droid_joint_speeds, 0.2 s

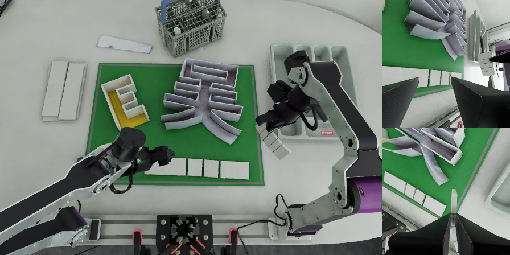R joints 3 96 73 -74 -13 -18, 265 -243 147, -14 20 -97, 33 -91 -24, 7. L joints -45 67 32 -14 10 -57, 191 57 129, 33 -59 -74, 3 -78 63, 51. Camera 0 -6 861, 35 -2 -94, -1 -100 1

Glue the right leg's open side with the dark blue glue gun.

[-0.27, -0.09, -0.06, -0.03, 0.12, -0.30, 1.00, 0.06, -0.01, 0.11, -0.32, -0.03, 0.24, 0.43]
